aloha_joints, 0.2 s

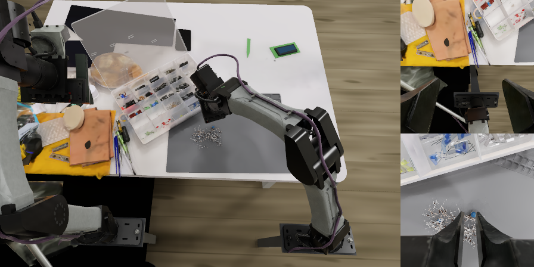R joints 42 127 101 -40 7 21, 374 14 48, 38 17 -91, 34 -94 -3, 15. L joints 11 85 109 -87 6 9, 271 349 314, 46 -1 -89, 1 -100 1, 87. Camera -38 33 814, 42 2 -91, 4 -100 0
[0.184, 1.481, 1.907, -1.524, 0.098, 0.152, 1.00, 0.733, 2.223, 1.770, -0.706, 0.129, 0.360, 0.17]

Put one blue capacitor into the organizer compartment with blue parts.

[0.184, 1.481, 1.907, -1.524, 0.098, 0.152, 1.00, 0.737, 2.226, 1.765, -0.719, 0.144, 0.371, 0.17]
